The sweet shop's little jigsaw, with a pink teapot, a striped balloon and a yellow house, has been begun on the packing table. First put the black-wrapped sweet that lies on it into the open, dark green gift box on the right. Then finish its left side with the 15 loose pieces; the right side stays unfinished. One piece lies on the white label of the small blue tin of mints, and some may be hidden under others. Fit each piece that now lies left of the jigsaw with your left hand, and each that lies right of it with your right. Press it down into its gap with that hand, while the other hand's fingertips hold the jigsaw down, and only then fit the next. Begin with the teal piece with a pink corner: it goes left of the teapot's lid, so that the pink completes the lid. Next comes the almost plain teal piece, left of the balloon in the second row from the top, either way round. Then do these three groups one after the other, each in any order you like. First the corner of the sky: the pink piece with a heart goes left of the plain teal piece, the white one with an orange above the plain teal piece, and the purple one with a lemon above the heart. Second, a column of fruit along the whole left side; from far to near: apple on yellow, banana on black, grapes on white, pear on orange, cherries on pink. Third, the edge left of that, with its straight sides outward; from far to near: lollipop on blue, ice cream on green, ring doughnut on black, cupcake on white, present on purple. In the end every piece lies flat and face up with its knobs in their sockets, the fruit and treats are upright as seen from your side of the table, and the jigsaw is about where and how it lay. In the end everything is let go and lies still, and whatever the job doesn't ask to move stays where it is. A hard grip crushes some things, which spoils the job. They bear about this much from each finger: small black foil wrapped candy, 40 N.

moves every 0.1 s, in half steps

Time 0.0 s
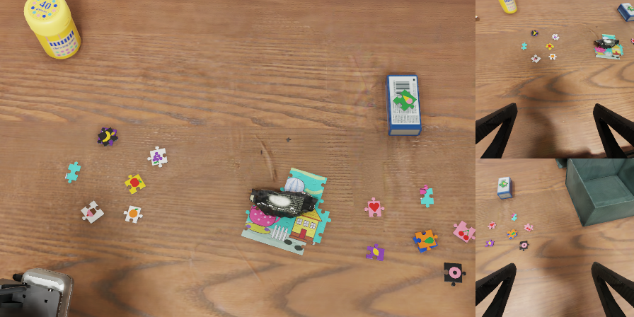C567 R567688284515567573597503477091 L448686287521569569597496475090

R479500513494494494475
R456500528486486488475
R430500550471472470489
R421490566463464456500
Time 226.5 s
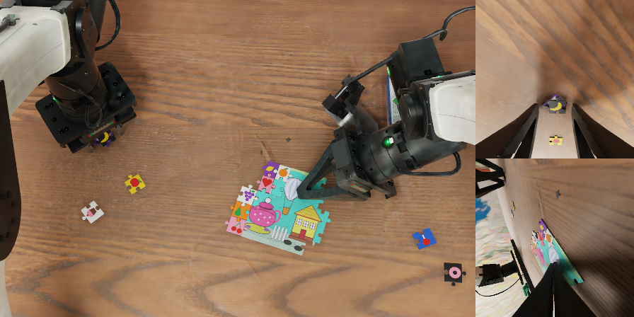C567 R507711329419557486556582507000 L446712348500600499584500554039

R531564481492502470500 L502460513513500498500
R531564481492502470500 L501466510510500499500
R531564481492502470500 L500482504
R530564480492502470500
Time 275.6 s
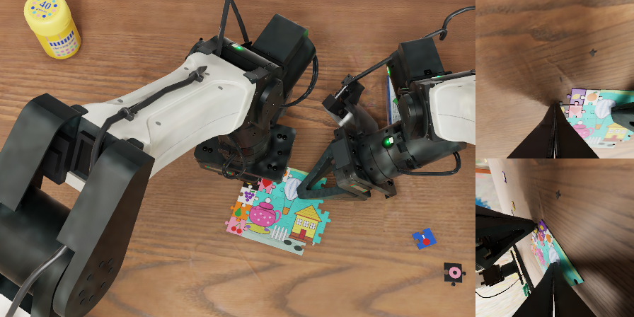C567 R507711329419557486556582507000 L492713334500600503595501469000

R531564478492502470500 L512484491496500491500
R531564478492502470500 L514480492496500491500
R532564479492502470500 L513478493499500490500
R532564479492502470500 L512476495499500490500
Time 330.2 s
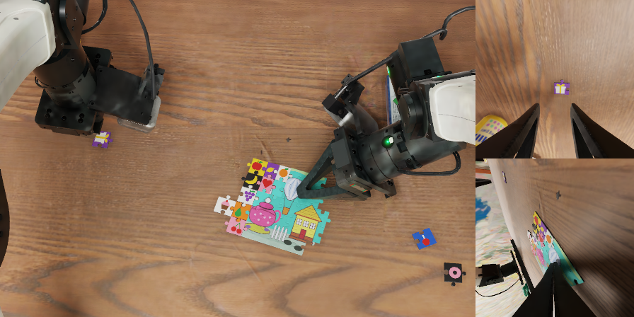C567 R507711329419557486556582507000 L444705351500600504481504402036

R531564478492502470500 L500522500
R531564478491502472500 L501510503
R531564478492502470500 L501504503
R531564478492502470500
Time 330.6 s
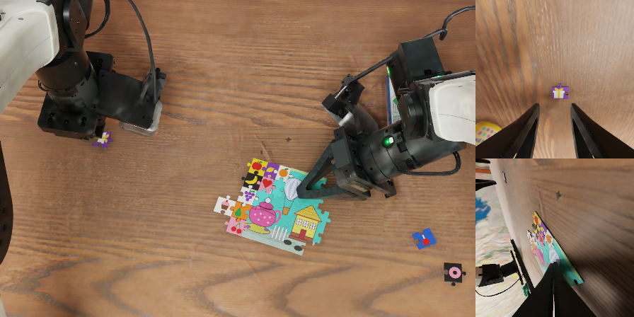C567 R507711329419557486556582507000 L444707350500600502481502402036

R531564478492502470500
R532564479492502470500
R532564479492502470500
R532564479491502472500 L503514499498500499500
R531564478492502470500 L505528496496500500500
R531564478492502470500 L506534490491500500500
R531564478491502472500 L504532484490500501500
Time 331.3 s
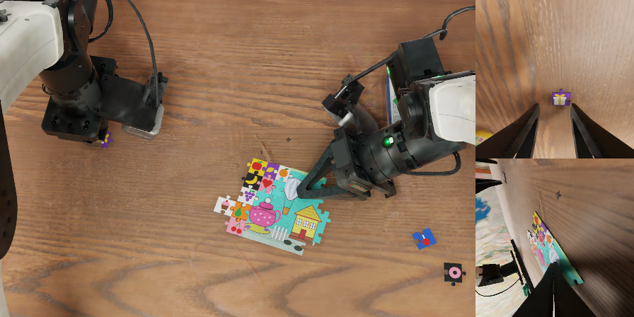C567 R507711329419557486556582507000 L444711350500600500481500402036

R531564478492502470500 L505524487491500500500
R531564478492502470500 L505518487493500501500
R531564478492502470500 L506514490
R532564479491502472500 L505512491
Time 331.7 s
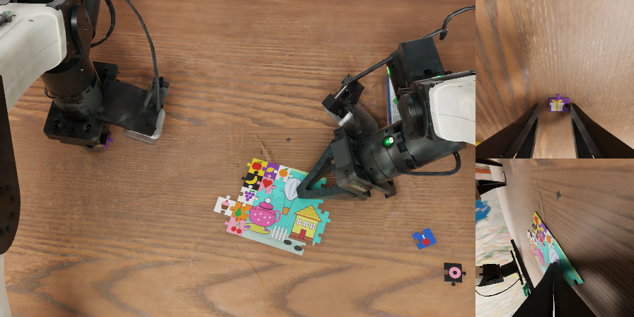C567 R507711329419557486556582507000 L444713350499600499481498402036

R532564479491502472500 L503512490
R531564478492502470500 L503512490
R531564478492502470500 L506512490
R531564478492502470500 L506512490
R531564478492502470500 L505510491496500500479
R531564478492502470500 L505508491496500500479
R532564479491502472500 L503508490496500500489
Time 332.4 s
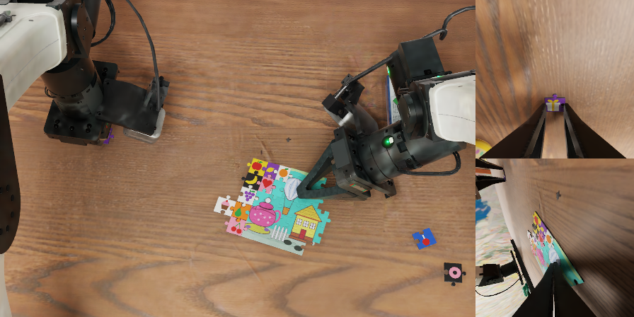C567 R507711329419557486556582507000 L444713350499600499481499402021

R532564479491502472500 L501508489496500500495
R531564478492502470500 L501508489496500500495
R531564478492502470500 L501508489496500500495
R531564478492502470500 L501508489496500500505
R531564478492502470500 L501508489
R531564478492502470500 L501508489
R532564479492502470500 L500508491
R532564479491502472500 L500508491
R532564479492502470500 L501496498500500500500
R531564478492502470500 L501486507504500500500
R531564478492502470500 L501476510507500499500
R531564478491502472500 L501466514510500499500
R531564478491502472500 L512452507510490499500
R531564478492502470500 L522438501510480499500
R531564478492502470500 L551438478509450496500
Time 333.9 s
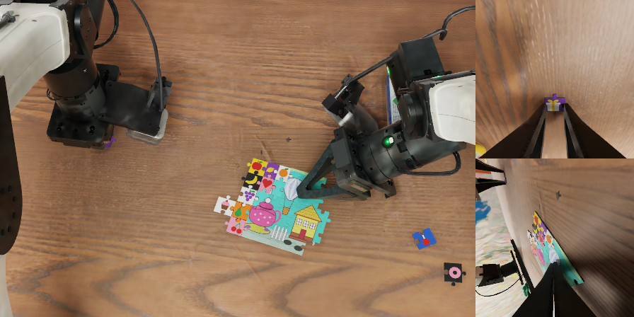C567 R507711329419557486556582507000 L446712348499600497487497401021

R531564478491502472500 L576438463514424496500
R531564478491502472500 L592446446512402495500
R531564478492502470500 L594454443512390495500
R531564478492502470500 L591460446512382495500
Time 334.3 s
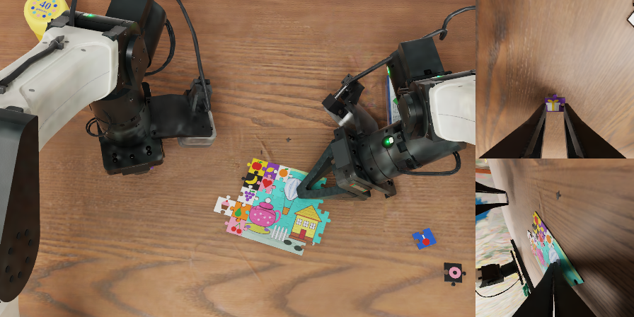C567 R507711329419557486556582507000 L460710337498600496527496404021

R531564478492502470500 L590462443510378494500
R531564478492502470500 L589462445510376494500
R531564478491502472500 L591464446510374494500
R532564479492502470500 L582468452511384493500
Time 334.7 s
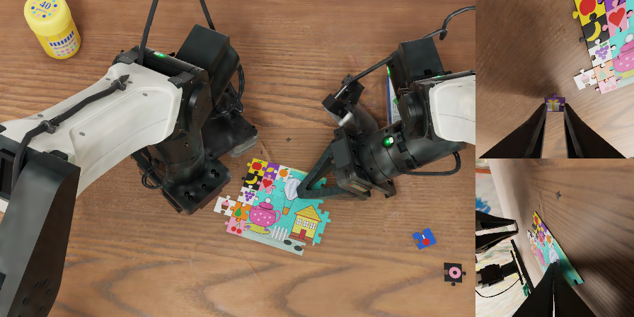C567 R507711329419557486556582507000 L475709325497600495573499432021

R531564478492502470500 L572472458513392493500
R531564478492502470500 L547482474511420493500
R531564478492502470500 L528492486511444493500
R532564479491502472500 L514490496510466494500
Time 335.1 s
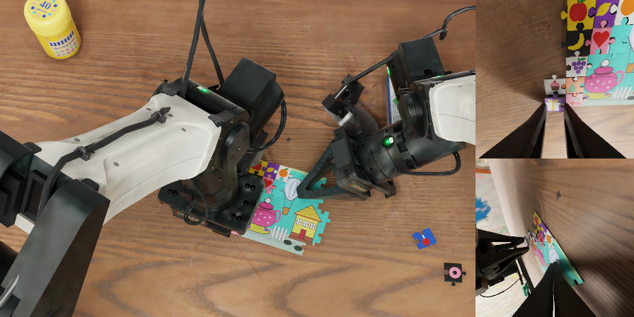C567 R507711329419557486556582507000 L482712318497600496592501462021

R532564479491502472500 L508486502507480495500
R531564478492502470500 L509484505507490495500
R531564478492502470500 L507488504506494497500
R531564478492502470500 L507490504505498496500
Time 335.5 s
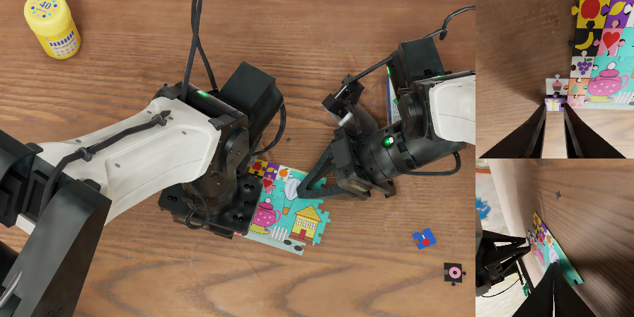C567 R507711329419557486556582507000 L482712318497600496595501468021

R531564478492502470500 L505490503
R532564479492502470500 L505490503
R531564478491502472500 L505490503
R531564478492502470500 L505490503
R531564478492502470500 L505490503
R531564478492502470500 L505490503
R532564479491502472500 L505490503
R532564479492502470500 L505490503
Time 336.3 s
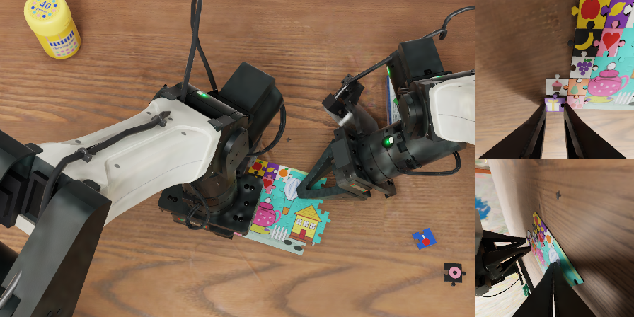C567 R507711329419557486556582507000 L482712318498600497595501468021

R531564478492502470500 L505490503
R531564478492502470500 L503490502
R531564478491502472500 L503490502
R531564478492502470500 L503490502
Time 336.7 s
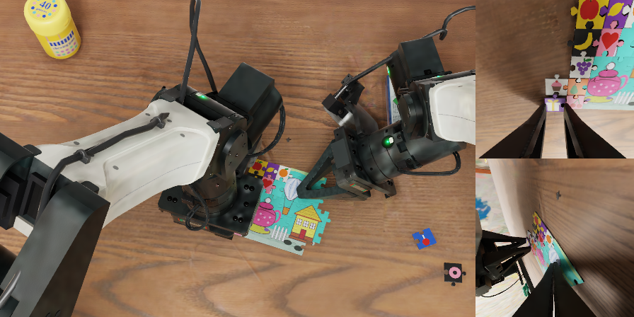C567 R507711329419557486556582507000 L482712318498600497595501468021

R531564478492502470500 L503490502
R531564478492502470500 L503492502
R532564479492502470500 L501496503
R532564479492502470500 L501498503
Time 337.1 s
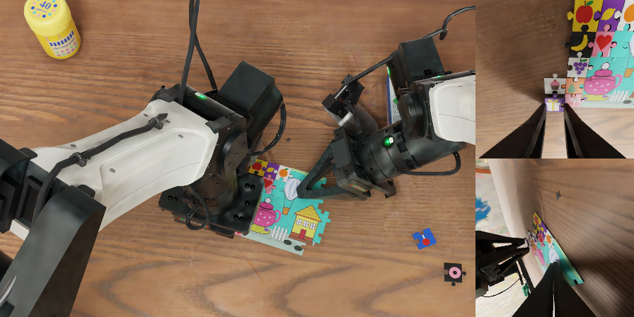C567 R507711329419557486556582507000 L482711318499600498595500468021

R532564479492502470500
R531564478492502470500 L499502502499498502500
R531564478492502470500 L497506501499496502500
R531564478492502470500 L497506501
R532564479492502470500 L497504501
R532564479492502470500 L497504501
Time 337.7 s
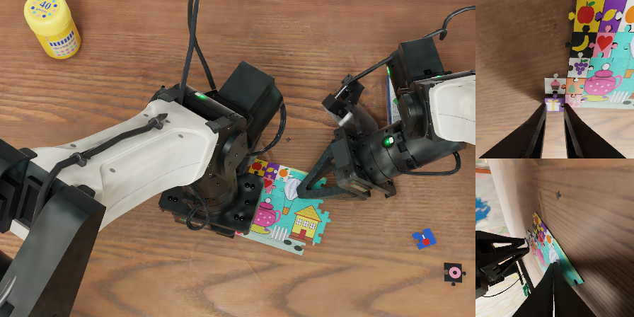C567 R507711329419557486556582507000 L482711318499600498595500469021

R532564479492502470500 L497504501
R531564478492502470500 L497504501
R531564478492502470500 L497504501
R532564479491502472500 L497504501
R532564479491502472500 L497504501
R531564478492502470500 L497504501
R531564478492502470500 L497504501
R531564478492502470500 L498504499
R531564478491502472500 L500504500
R531564478492502470500
R531564478492502470500
R531564478492502470500
R532564479492502470500
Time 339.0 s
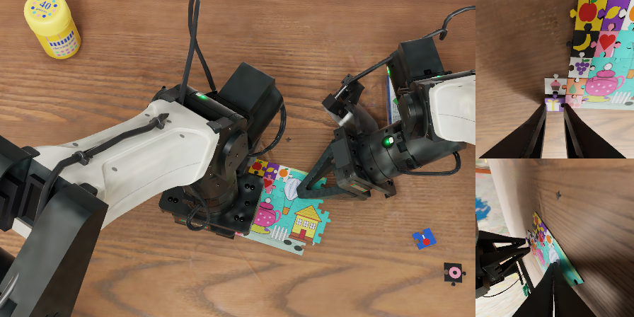C567 R507711329419557486556582507000 L482712318499600497595500469021

R532564479492502470500
R532564479492502470500
R531564478492502470500 L502500501500500500514
R531564478492502470500 L500500500500500500512
R531564478491502472500 L502498501500500500507
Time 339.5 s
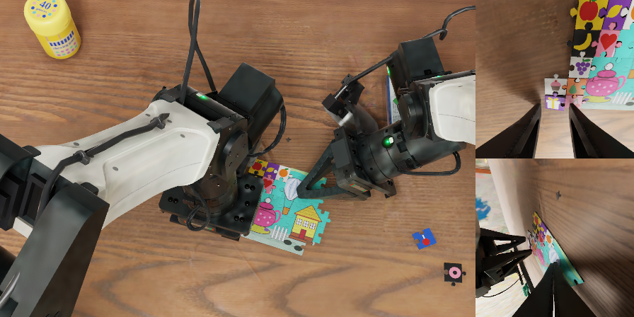C567 R507711329419557486556582507000 L482712318499600497595500469033

R532564479492502470500
R532564479492502470500
R531564478491502472500
R531562478492502470500 L502490505504500498500
R531564478492502470500 L505482507506500497500
R531564478491502472500 L505478507507500495500
R531564478491502472500 L506472510507500495500
R531564478492502470500 L499472511511500497500
R531564478492502470500 L493470512516500500500
R531564478491502472500 L491472511514500499500
R531564478492502470500 L491480508512500500500
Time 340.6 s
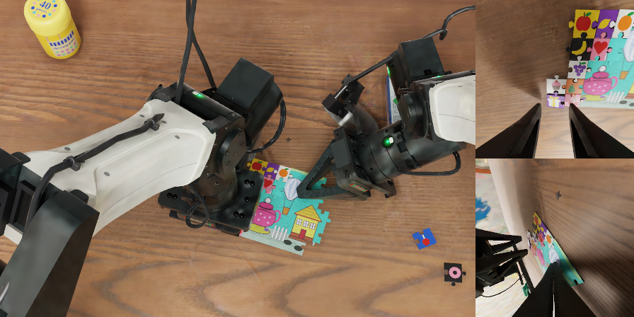C567 R507711329419557486556582507000 L482710320500600501595501469033

R531564478492502470500 L490488501508500502500
R531564478492502470500 L491490500506500501500
R532564479491502472500 L491490500
R532564479491502472500 L492490498
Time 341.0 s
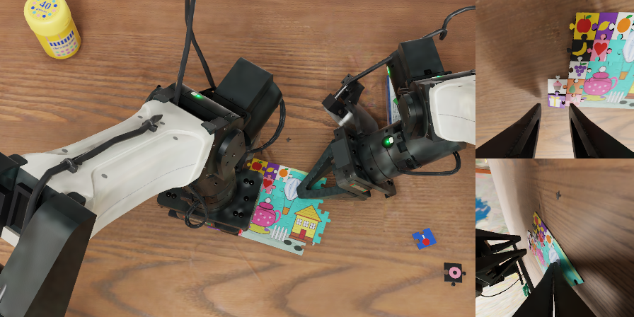C567 R507711329419557486556582507000 L482709320499600502595501469033

R531564478492502470500 L494492499
R531564478492502470500 L496494500
R531564478492502470500
R531564478492502470500
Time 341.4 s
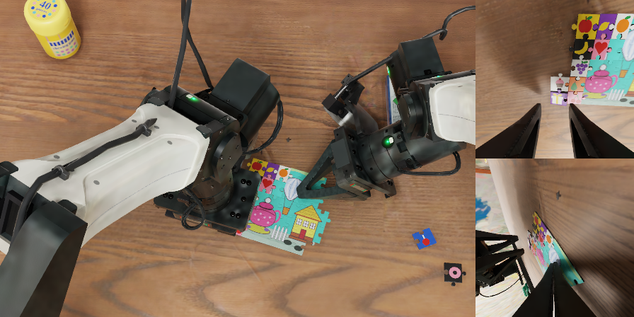C567 R507711329419557486556582507000 L481708320499600504595502469033

R531564478491502472500
R532564479492502470500
R531564478492502470500
R531564478492502470500 L500502500503500499467
R531564478492502470500 L497504501504500498467
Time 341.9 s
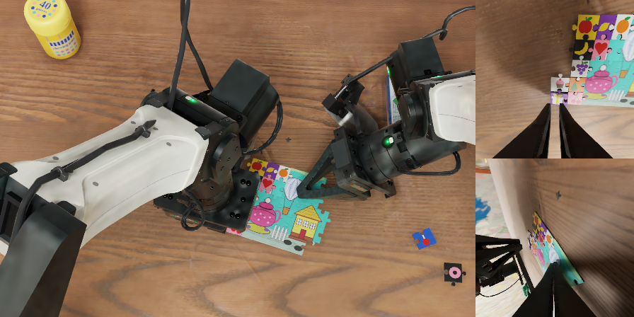C567 R507711329419557486556582507000 L481709320500600505595502469005

R532564479492502470500 L495506497500500500490
R532564479492502470500 L496508495
R532564479492502470500 L497512498496500502500
R531564478492502470500 L496518495495500504500
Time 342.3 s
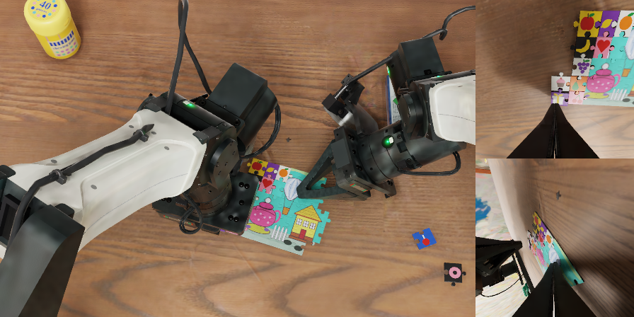C567 R507711329419557486556582507000 L481709319500600505595502469000

R531564478492502470500 L496520495495500504500
R531564478492502470500 L494526494493500505500
R532564479492502470500 L493528492492500507500
R532564479491502472500 L493532489490500506500
R532564479492502470500 L493528492492500507500
R531564478492502470500 L493526492493500505500
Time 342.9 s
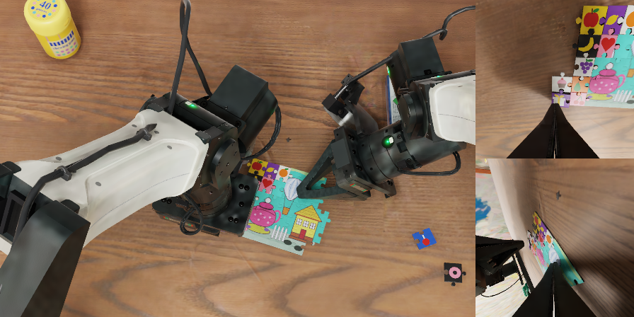C567 R507711329419557486556582507000 L481710319499600504595503469000

R531564478492502470500 L495522493493500505500
R531564478492502470500 L495522493493500505500
R531564478491502472500 L495522493493500505500
R531564478492502470500 L495522493493500505500
R531564478492502470500 L498516496495500504500
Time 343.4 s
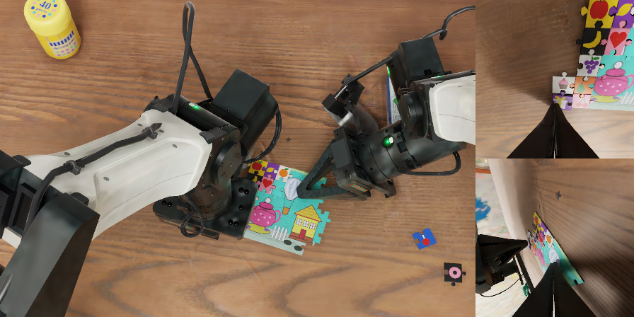C567 R507711329419557486556582507000 L480712318497600502595503469000

R531564478492502470500 L498506499
R532564479492502470500 L500504500
R532564479492502470500 L500504500
R532564479491502472500
R531564478492502470500
R531564478492502470500 L502500504501500498500
R531564478492502470500 L507498508502500497500
R532564479492502470500 L510494510506500494500
R532564479491502472500 L514490512507500492500
R531564478492502470500 L514488512507500492500
R531564478492502470500 L514486512507500492500
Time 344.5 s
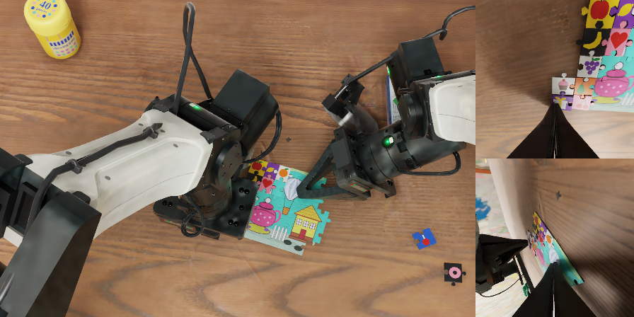C567 R507711329419557486556582507000 L480712318497600502595503469000

R531564478492502470500 L514482512508500491500
R531564478491502472500 L514480515509500492500
R531564478492502470500 L514478515509500492500
R531564478492502470500 L514476512509500492500
R531564478491502472500 L514472512509500492500
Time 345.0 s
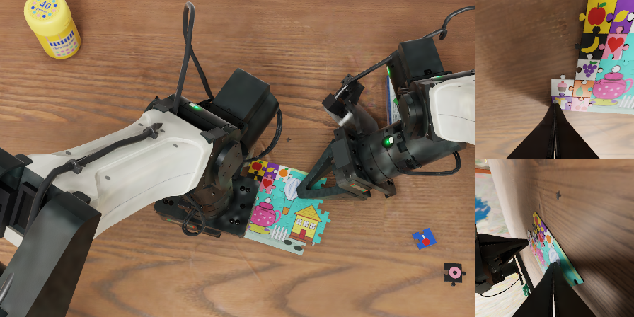C567 R507711329419557486556582507000 L481712319498600503595503469000

R532564479492502470500 L514470512509500492500
R531564478492502470500 L514466515510500490500
R531564478492502470500 L513462517513500489500
R532564479491502472500 L512464507509500489500
R532564479492502470500 L508466498505500491500
R531564478492502470500 L509472496504500493500
R531564478491502472500 L508474498504500493500
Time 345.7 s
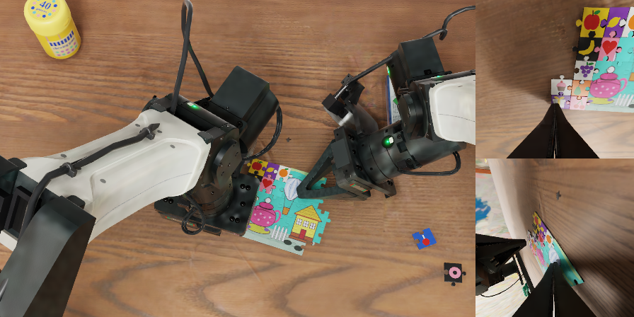C567 R507711329419557486556582507000 L481711320499600505595503469000

R531564478491502472500 L507474499505500491500
R531564478492502470500 L507474499505500491500
R531564478492502470500 L507474499504500493500
R531564478491502472500 L506476497504500493500
R531564478491502472500 L505480498504500493500
R531564478492502470500 L504490498
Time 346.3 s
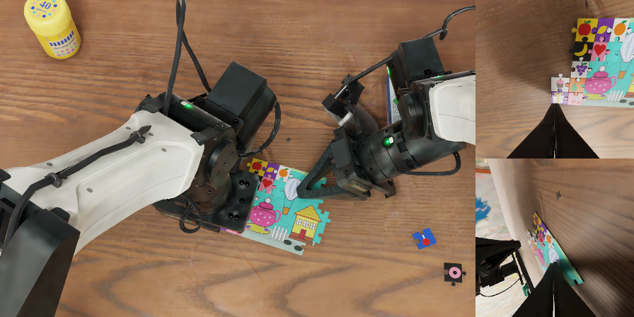C567 R507711329419557486556582507000 L481708320501600507595501469000

R531564478492502470500 L503498495
R531564478492502470500 L500502496
R531564478492502470500
R531564478492502470500
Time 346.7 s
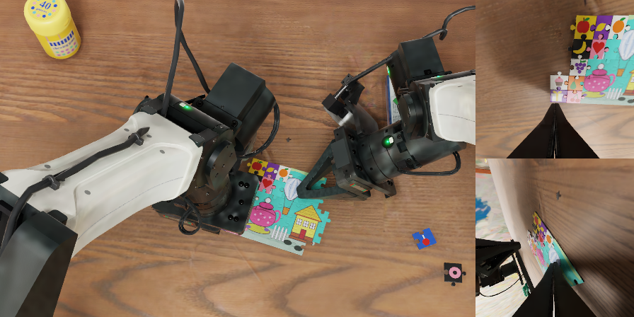C567 R507711329419557486556582507000 L481708319502600507595501469000

R532564479492502470500
R532564479492502470500
R532564479492502470500 L511508509504500493500
R532564479492502470500 L520516518509500489500
R531564478492502470500 L515520513505500491500
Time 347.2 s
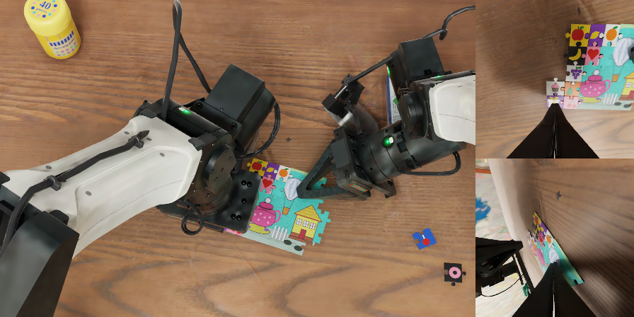C567 R507711329419557486556582507000 L483709321505599510595498469000

R531564478492502470500 L506522501497500498500
R532564479491502472500 L500526496495500502500
R532564479492502470500 L498530495494500503500
R531564478492502470500 L497532494493500505500
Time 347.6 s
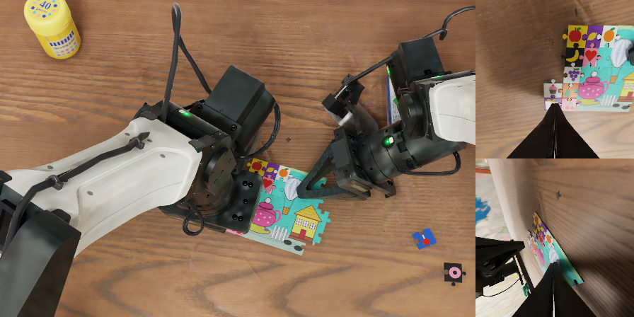C567 R507711329419557486556582507000 L484710321506599509595497469000

R531564478491502472500 L497532494493500505500
R531564478492502470500 L498528496494500503500
R531564478492502470500 L497526498495500504500
R531564478491502472500 L491532488492500507500
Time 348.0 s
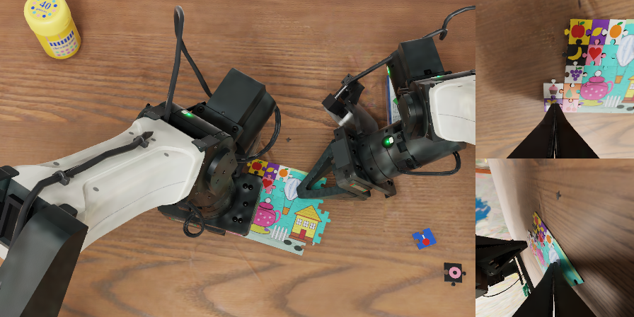C567 R507711329419557486556582507000 L483711320505600508595497469000

R532564479492502470500 L486540480489500507500
R531564478492502470500 L477552468484500512500
R531564478492502470500 L473558462480500514500
R531564478491502472500 L475554463481500512500
R531564478492502470500 L474554465481500512500
R531564478492502470500 L474554465481500512500
R531564478492502470500 L474554465481500512500
R532564479491502472500 L475554463481502512500
R532562479492502470500 L477554464481502512500
R531564478492502470500 L477554464481502512500
R531564478492502470500 L477554464481500512500
R516516493501502487500 L491512488495500504500
R500468509508502502500 L506470510508500493500
